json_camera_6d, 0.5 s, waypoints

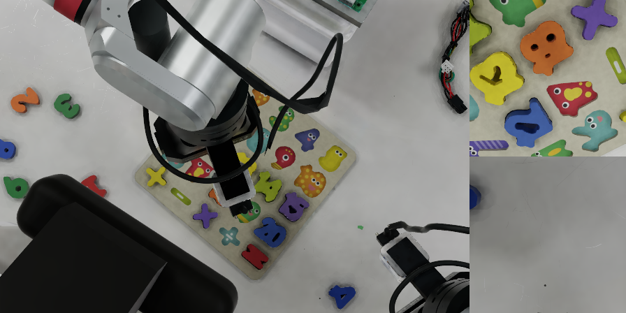R 236 194 729, 0 18 98, 83 -55 10, 24. L -34 -24 758, -2 26 97, -93 36 -11, 44. Camera 826, 0 -18 -98
{"right": {"position": [0.236, 0.194, 0.729], "rotation": [-0.559, -0.815, 0.152, 0.829, -0.549, 0.105], "gripper": 0.024}, "left": {"position": [-0.034, -0.024, 0.758], "rotation": [0.373, 0.899, -0.231, -0.928, 0.356, -0.113], "gripper": 0.044}}

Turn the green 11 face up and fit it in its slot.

{"right": {"position": [0.237, 0.192, 0.723], "rotation": [-0.560, -0.815, 0.150, 0.829, -0.551, 0.099], "gripper": 0.013}, "left": {"position": [-0.039, -0.015, 0.758], "rotation": [0.422, 0.870, -0.257, -0.906, 0.394, -0.152], "gripper": 0.043}}
